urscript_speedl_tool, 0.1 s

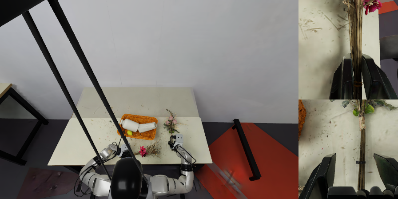R 195 948 389, -16 73 67, 97 24 -2, 51. L -96 986 306, 80 60 -4, 14 -25 -96, 10. Camera 1014, 2 76 64, 100 -2 0

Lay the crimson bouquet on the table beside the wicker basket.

speedl(in_tool([0.000, 0.000, 0.000, 0.00, -0.03, 0.00]), a=5) # right
rq_move(93) # right
speedl(in_tool([0.005, 0.001, 0.001, 0.00, 0.00, 0.00]), a=5) # left
rq_move(255) # left
